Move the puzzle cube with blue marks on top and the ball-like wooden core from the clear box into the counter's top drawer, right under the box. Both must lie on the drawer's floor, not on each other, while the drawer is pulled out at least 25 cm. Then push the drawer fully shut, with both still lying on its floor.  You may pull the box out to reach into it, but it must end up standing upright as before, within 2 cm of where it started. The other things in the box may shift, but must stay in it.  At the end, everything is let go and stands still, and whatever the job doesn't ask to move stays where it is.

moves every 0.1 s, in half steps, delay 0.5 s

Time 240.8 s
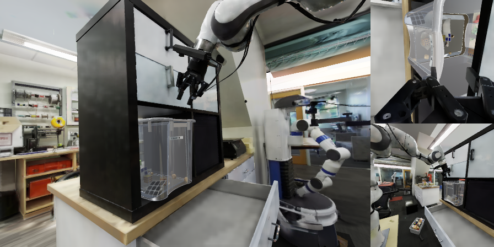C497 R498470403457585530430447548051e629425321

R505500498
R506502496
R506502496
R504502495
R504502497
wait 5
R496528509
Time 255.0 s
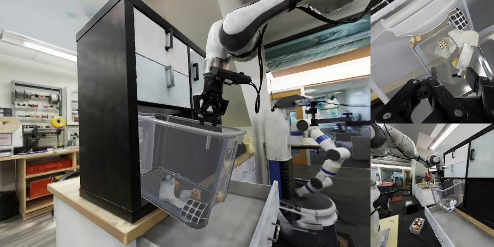C497 R520497391483598511412490453050e631424318

R463558516495452496500
R464558514494452495500
R462570515492454494500
R459580516493456492500
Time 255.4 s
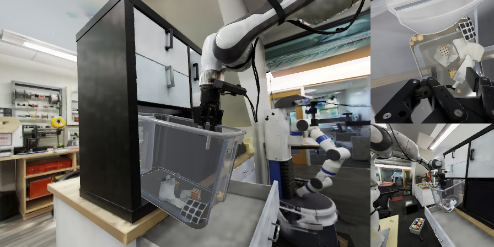C497 R518506392487599508424495435050e627426322

R464566514491468496500
R464572514491480496500
R466574515491488496500
R466576515492492494500
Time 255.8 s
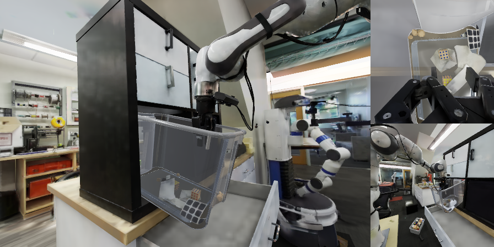C497 R515515394491599505443499418050e621429326

R472560513493496496500
R473554514493498496500
R478544514495498497500
R479538512495500497500
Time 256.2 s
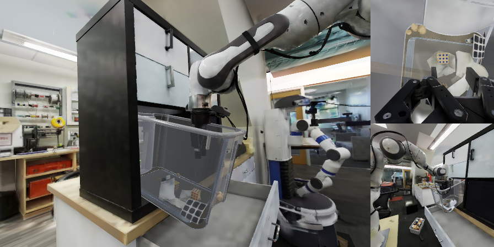C497 R512527395495600501457499409050e613434332

R481536511
R482532509496500498500
R485528508
R486524506496500500500
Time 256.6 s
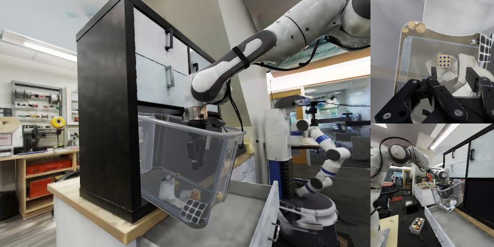C497 R509536397499600498459497409050e608439335

R486522506
R488520507496502500500
R488520505
R490514506
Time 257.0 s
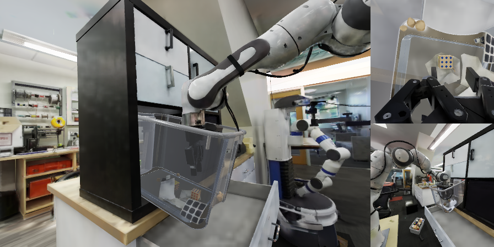C497 R508540397500600497460497409050e605442337

R491510505
R492506503
R494504504
R495502502
